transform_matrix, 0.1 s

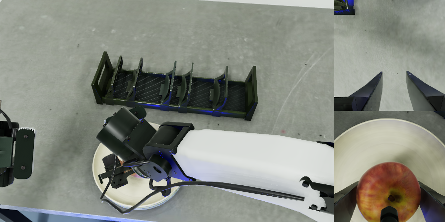R 231 76 65, 40 27 -87, 56 -83 0, 68. L 182 287 142, 54 3 -84, -84 -6 -54, 28. Camera -36 -19 623, 58 8 -81, 14 -99 0
right matrix: 0.727 0.556 0.403 0.231 0.487 -0.831 0.269 0.076 0.485 0.001 -0.875 0.065; gripper: 0.068
left matrix: 0.069 -0.840 0.539 0.182 -0.998 -0.062 0.031 0.287 0.007 -0.539 -0.842 0.142; gripper: 0.028

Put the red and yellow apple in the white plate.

right matrix: 0.729 0.550 0.408 0.233 0.484 -0.835 0.261 0.075 0.484 0.008 -0.875 0.063; gripper: 0.028
left matrix: 0.067 -0.840 0.539 0.181 -0.998 -0.061 0.030 0.286 0.008 -0.540 -0.842 0.142; gripper: 0.029
